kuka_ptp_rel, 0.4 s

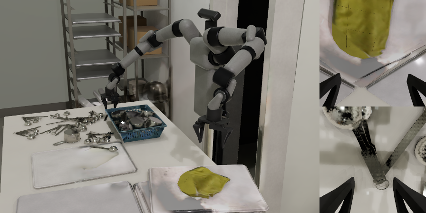R joints -52 58 -73 -63 -9 -7 -50, 409 -448 34, 1 -4 -100, 100 7 0, 50. L joints -53 101 -59 -86 -56 -62 -20, 249 554 228, 6 6 -100, -62 79 0, 89. Camera 873 1698 840, -32 -88 -34, -94 34 0

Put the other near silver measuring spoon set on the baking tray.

R: PTP_REL {A1 1.82, A2 -3.22, A3 2.52, A4 4.18, A5 -0.54, A6 1.86, A7 -0.52}
R: GRIP(51.8)
L: GRIP(90.0)
